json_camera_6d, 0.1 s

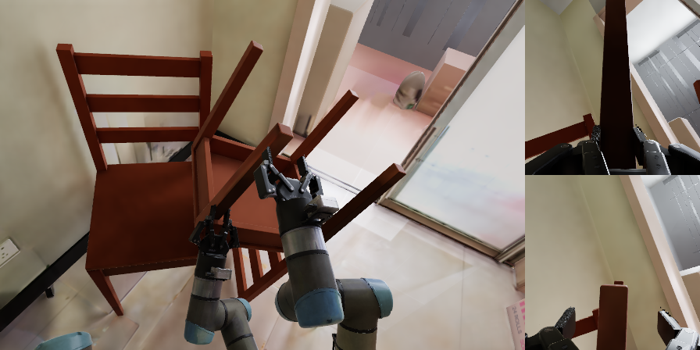R 44 -41 654, -15 -86 48, 84 14 52, 84. L -113 98 846, 15 -97 19, 84 23 49, 37. Camera 1447, 16 -66 -74
{"right": {"position": [0.044, -0.041, 0.654], "rotation": [0.514, -0.485, -0.707, 0.845, 0.144, 0.516], "gripper": 0.084}, "left": {"position": [-0.113, 0.098, 0.846], "rotation": [0.517, -0.085, -0.852, 0.843, 0.225, 0.489], "gripper": 0.037}}

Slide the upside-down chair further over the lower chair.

{"right": {"position": [0.048, -0.036, 0.646], "rotation": [0.515, -0.485, -0.706, 0.844, 0.144, 0.517], "gripper": 0.084}, "left": {"position": [-0.113, 0.098, 0.846], "rotation": [0.516, -0.084, -0.852, 0.843, 0.224, 0.488], "gripper": 0.030}}
